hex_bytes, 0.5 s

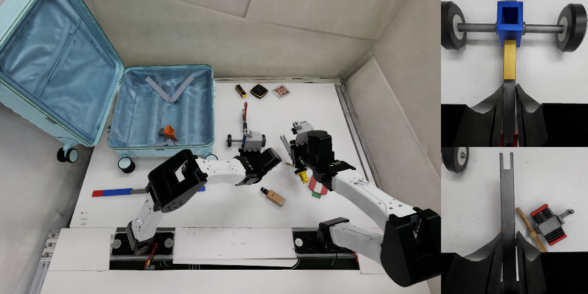R 272 775 418, -17 65 74, 96 -6 28, 16. L 100 823 436, 0 54 84, 100 1 -1, 14. Camera 850, -1 86 51, 100 1 0

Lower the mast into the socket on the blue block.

807807805800800800FFF800800800800800800FFF
